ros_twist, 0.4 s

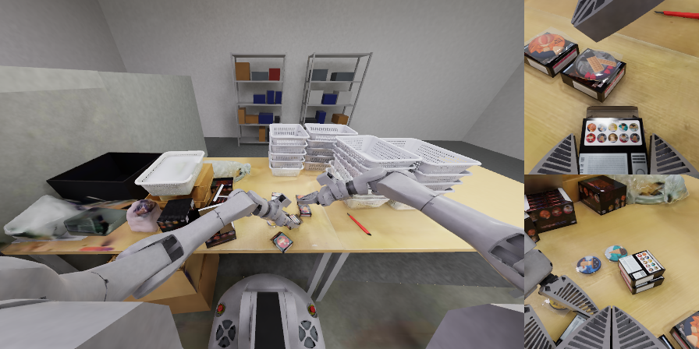R 441 -168 131, 39 65 -66, 85 -52 -1, 0. L 411 -135 20, 35 -61 -71, -87 -49 0, 75. Base. Camera -116 24 652, 84 0 -54, 1 -100 0

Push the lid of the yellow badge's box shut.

right_twist: {linear: {x: 0.000, y: 0.002, z: 0.001}, angular: {x: 0.00, y: 0.00, z: 0.00}}
right_gripper: {position: 0.000}
left_twist: {linear: {x: 0.004, y: 0.000, z: 0.002}, angular: {x: 0.00, y: -0.01, z: 0.00}}
left_gripper: {position: 0.065}
cmd_vel: {linear: {x: 0.000, y: 0.000}, angular: {z: 0.000}}
